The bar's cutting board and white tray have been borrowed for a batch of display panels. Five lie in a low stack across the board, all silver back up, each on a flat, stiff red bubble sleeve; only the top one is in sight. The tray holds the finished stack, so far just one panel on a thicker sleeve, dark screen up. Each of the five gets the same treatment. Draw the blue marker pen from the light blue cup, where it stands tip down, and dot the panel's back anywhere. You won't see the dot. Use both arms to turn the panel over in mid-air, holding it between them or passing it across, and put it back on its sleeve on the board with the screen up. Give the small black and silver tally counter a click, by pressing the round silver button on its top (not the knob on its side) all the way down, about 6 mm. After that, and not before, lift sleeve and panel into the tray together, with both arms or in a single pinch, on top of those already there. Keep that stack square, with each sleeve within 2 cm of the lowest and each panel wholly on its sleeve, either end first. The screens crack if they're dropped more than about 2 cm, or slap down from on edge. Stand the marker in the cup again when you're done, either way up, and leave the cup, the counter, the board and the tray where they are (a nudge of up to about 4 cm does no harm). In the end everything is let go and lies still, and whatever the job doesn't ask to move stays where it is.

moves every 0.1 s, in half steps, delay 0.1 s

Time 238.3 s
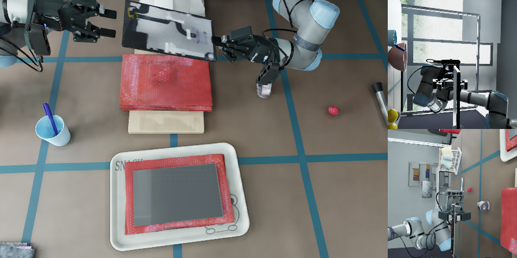C565 R463628382597524503476597499061 L523641384403475498525403501004

R522508501
R520508501
R520508503
R516508503
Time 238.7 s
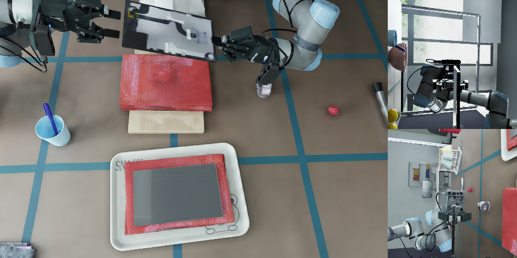C565 R465628382597524503476597499061 L523641384403475498525403501004

R514508503
R514508503
R512506500
R512506500
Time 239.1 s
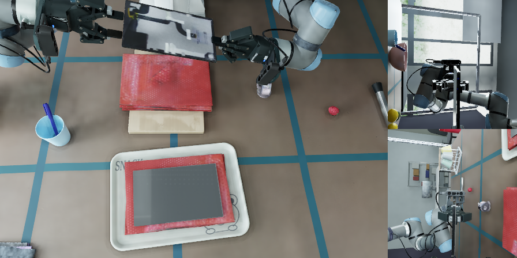C565 R466629382597524503476597499061 L523641384403475498525403501004

R512506500
R512506500
R510506502
R508504502500500500460
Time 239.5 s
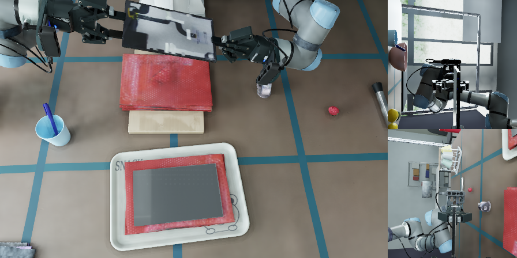C565 R468629382597524503476597499061 L523641385403475498525403501004

R506502502500500500460
R504498502500500500460
R504498500
R502496500500500500460
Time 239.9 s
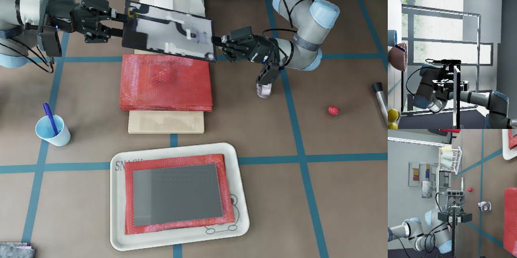C565 R468629382597524503476597499033 L523641385403475498525403501004

R502494502500500500467
R502494500500500500480
R502492500500500500480
R500494500500500500488
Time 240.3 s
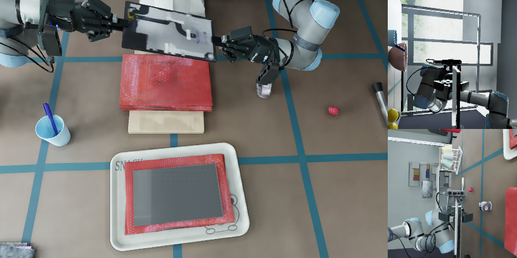C565 R468628382597524503476597499007 L523641385403475498525403501005

R500494500500500500493
R500496500500500500493
R500496500500500500493
hold
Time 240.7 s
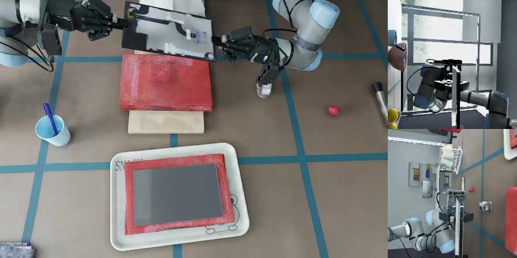C565 R468628382597524503476597499007 L522641385403475498525403501004

hold
R500500500462492499493 L500500498460490498496
R498500500422482499493 L500500498422480497496
R498500498386472498493 L500500498386470496496
R500502500362466497493 L500500500362466495496
R500502500350462496493 L500502500350462494496
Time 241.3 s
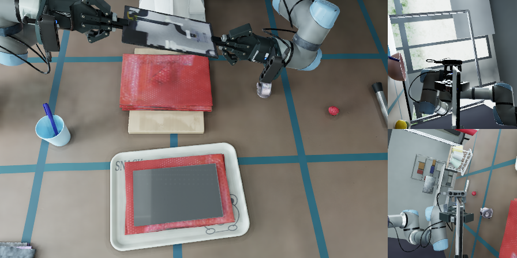C565 R468627382597524503478591466007 L522641384403475498522409534004

R500502500344460496493 L500502500344460496496
R500502500342460496493 L500502500340460496496
R500502500340460496493 L500502500340460496496
R500502500340460496493 L500502500338460496496
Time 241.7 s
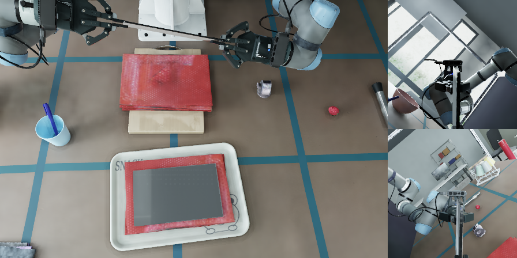C565 R468627382597524503490551415007 L522641385403476498511450586004

R500502500338460496493 L500502500340460496496
R500502498338460496493 L500502500338460496496
R500502498338460496493 L500502500338460496496
R500502498338460496493 L502502500338460496496
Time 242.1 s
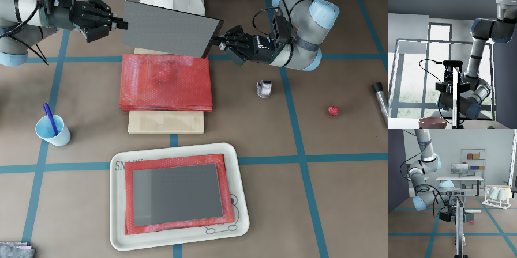C565 R468627383597524503506486401007 L522641385403476498494515599004

R500502498338460496493 L502502500340460496496
R500502498340460496493 L502502500340460496496
R500502498340460496493 L500504500340460496497
R500502500340460496493 L500504500340460496497
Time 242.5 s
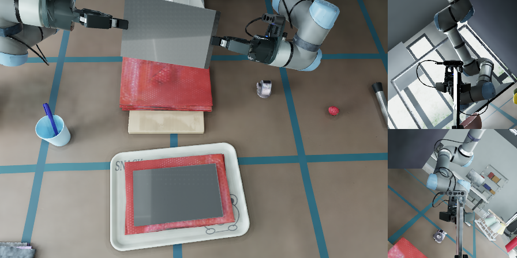C565 R468627382597525503520428434007 L522641385403476498480573566004

R500500500338460496493 L500504500340458496497
R500500500378470495493 L500504500378468495497
R500500500416478497493 L500502498416478497497
R500500500452488498493 L500504500452488498497
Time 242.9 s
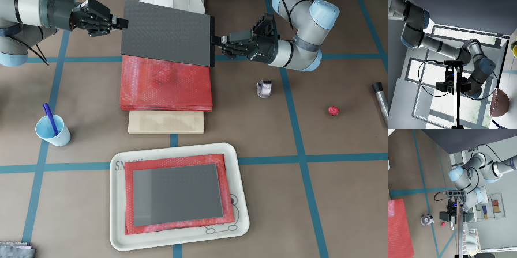C565 R468628382597525502525404489007 L522641384403476498476597510004

R500500500476494499493 L502504500476494499497
R500500500488496500493 L502504500490498500497
hold
hold
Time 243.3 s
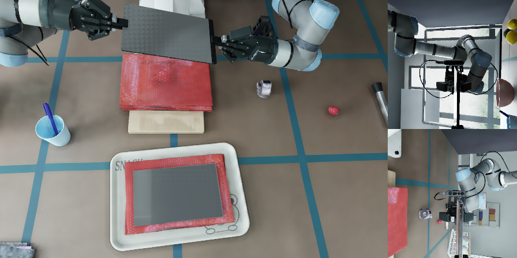C565 R468628382597524502524403500007 L522641384403476498476597499004

hold
hold
hold
hold
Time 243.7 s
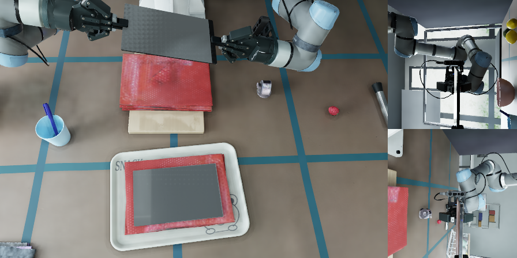C565 R468628382597524503524403501007 L522641384403476498476597498004

R500502500502502500533
R500502500502502500533
R500504500502502500533
R500506500502502500533
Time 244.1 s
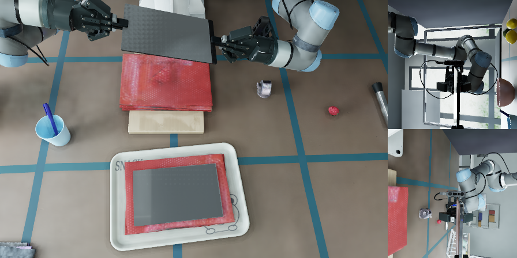C565 R468628382597524502524403501017 L522641384403476498476597498004

R492504502502500500523
R484500501502500500507
R476498501
R470494501
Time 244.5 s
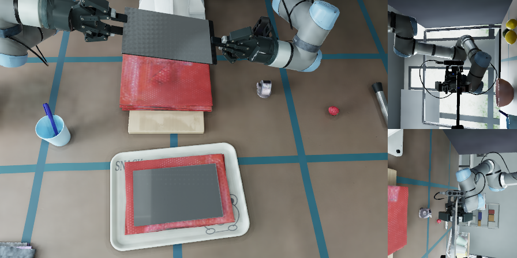C565 R467628382597524502524403501040 L523641384403476498476597499004

R466490499
R464488501
R464488501 L494508500498498490497
R464488501 L490518502499498482497
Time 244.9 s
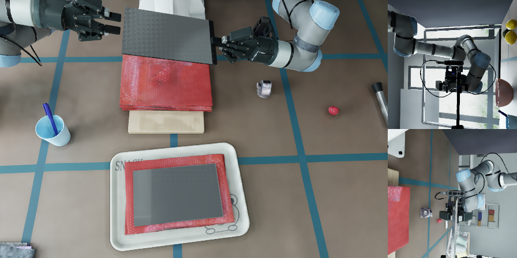C565 R463627382597524502524403501040 L523641384403476498476597500004

R472490501542510502500 L486530501499498474497
R482494501580520503500 L484536501499500468497
R490496500616528504500 L484540501501500466497
R494498500640534503500 L484542501501500464497
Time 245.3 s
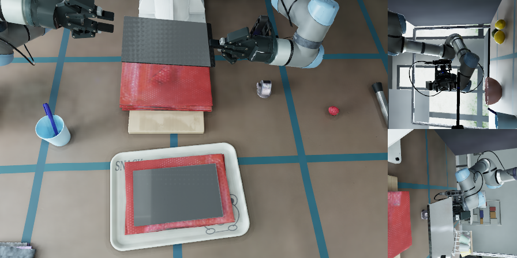C565 R460626382597524503524405482040 L521645385401487497487599500004

R498498500652538504500 L484542501501500464497
R498500500658540504500 L484542501499500462497
R500502500662540504500 L482542501499500462497
R500502500662540504500 L482542501499500462497
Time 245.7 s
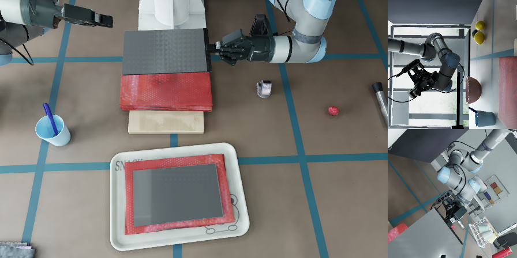C565 R460625382597524503518435426040 L519651385400503497503600500004

R500502502662540504500 L482542501501500464497
R500502502664540506500 L484544501501500464497
R500502502664540506500 L484544501501500464497
R500502502664540506500 L484542503501500464497
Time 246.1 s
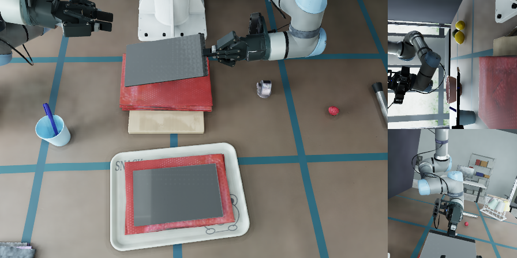C565 R459625382597524503504497400040 L517656385402519497519598501004

R500502502664540506500 L488538502499500472497
R500502502664542504500 L492534502499500482497
R500502502662542504500 L494530502498502490497
R500502502662542504500 L496530504
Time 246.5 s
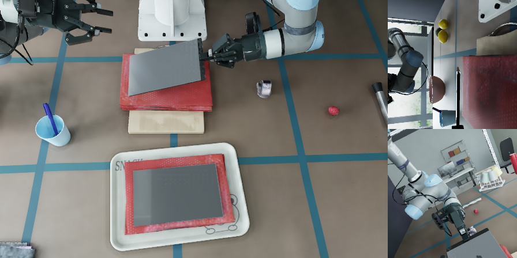C565 R459625382597524503488560421040 L516660385404529496529596501004

R502502502662540504500 L498530502
R502502502664540504500 L498530502
R500514502624532513526 L496528502
R496526502585524521526 L496528502
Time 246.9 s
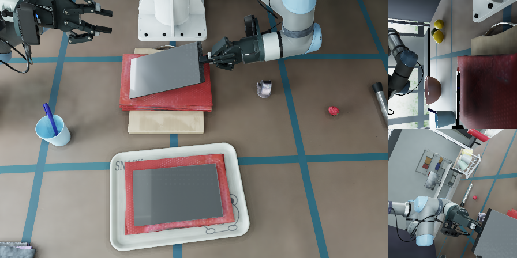C565 R459626382597524503477595477040 L516664385405530497530595500004

R494536502549516530526 L496524502500500500540
R490542500525508535526 L496520502500500500540
R488546500511504538514 L494516502500500500540
R486548499504502540500 L494514502500500500540
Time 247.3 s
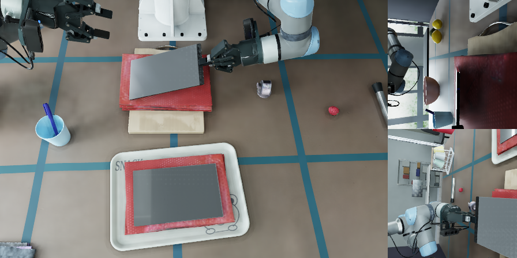C565 R459630382594535503465594498066 L516666385405530497530595501017

R486548499502502540500 L492512502500500502540
R486550499500502540500 L492512502500500504529
R486550499500502540500 L492520502500500492516
R486550499500500540500 L492528502501500476516
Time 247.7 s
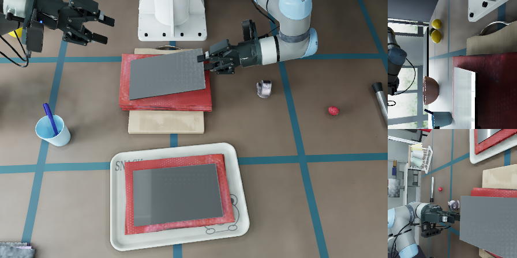C565 R457636381587550502450587498066 L515667385404529497529596501056

R486550501500500540500 L492538502502500460505
R486550501500500540500 L492544502502500446500
R484550501500500540500 L492544502502502438500
R486550503500500540500 L492546502502502434500
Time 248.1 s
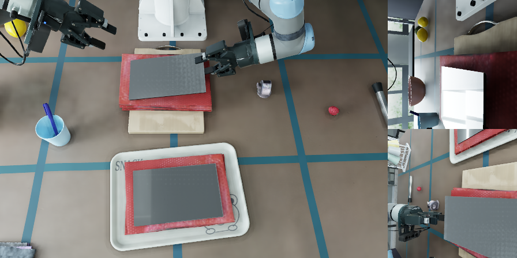C565 R456641381577564502436577497066 L514672385411546496546589502061

R486550503500500542500 L494544502503502432500
R486550503500500542500 L496544502503502432500
R486548503500500542500 L496534502502500448500
R486548503500502540500 L498524504501500464500
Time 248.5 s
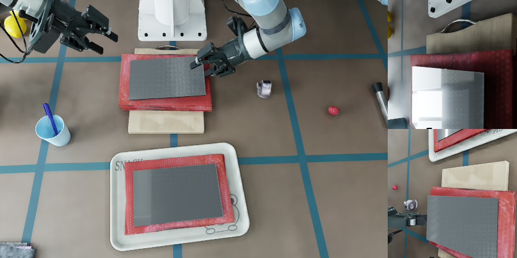C565 R454647381565576502424565497066 L514678384427568497568573502061

R488548504500502540500 L502516504501500480500
R490550504500502540500 L508510502500500490500
R494550504501500538500 L512506502
R496550504501500536500 L516504503
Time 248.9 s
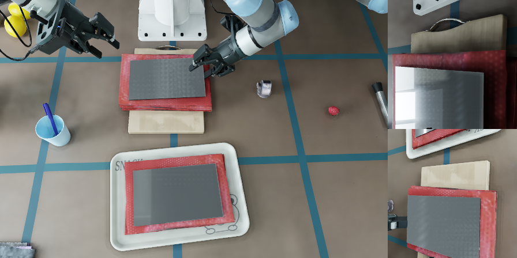C565 R453653381552586501414552497066 L514679385433574497574567503061

R500548504501500530500 L518502503
R502548504501500524500 L522502503
R504548504501502520500 L520492501
R508548504501502516500 L518484501
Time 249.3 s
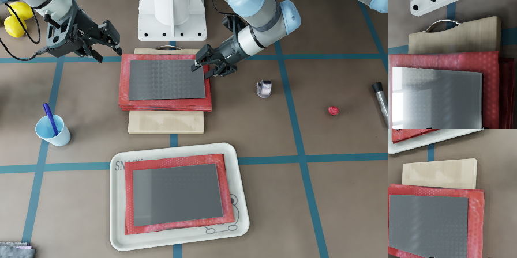C565 R453659381541591501409541497066 L516680385433574497574567503061

R506538504500502512500 L512482500
R508536504500502510500 L514480501500502490500
R508534504500500510500 L514480501501502480500
R508532504502500510500 L514480501501502476500
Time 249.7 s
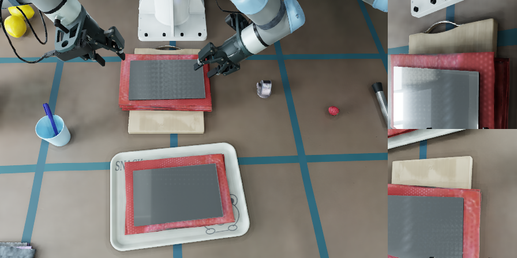C565 R454663381537593501407537497066 L518678385435576498576565503061

R508532504502500510500 L510480500501502472460
R508530504502502508500 L512482500501500472460
R508528504500502508500 L510482500501500472460
R506526504500502508500 L510484500501500476490
